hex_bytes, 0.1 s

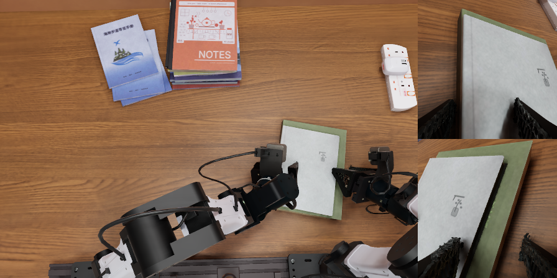R 342 863 206, -45 65 61, 88 44 18, 52. L 192 867 225, 51 55 66, 84 -47 -26, 52. Camera 897, 0 95 32, 100 0 0

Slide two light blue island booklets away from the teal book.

8878527BA7B78397876C285A8427BA7CF8217EF6CB
